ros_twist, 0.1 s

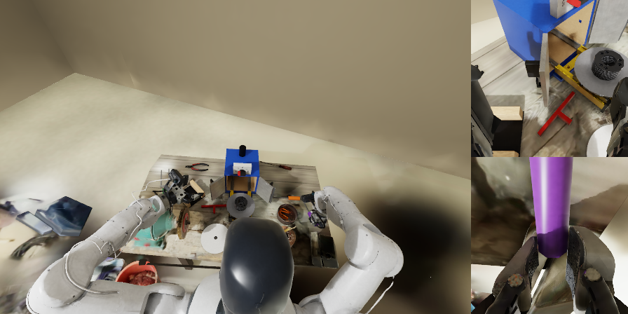R 419 -366 93, -2 -8 -100, 28 -96 7, 24. L 457 242 296, 73 -64 -24, -66 -75 0, 99. Camera -42 31 1106, 65 4 -76, 9 -100 2

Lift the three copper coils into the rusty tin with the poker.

right_twist: {linear: {x: 0.017, y: 0.025, z: -0.087}, angular: {x: 0.13, y: -0.34, z: -0.65}}
right_gripper: {position: 0.000}
left_twist: {linear: {x: 0.000, y: 0.000, z: 0.000}, angular: {x: 0.00, y: 0.00, z: 0.00}}
left_gripper: {position: 0.100}
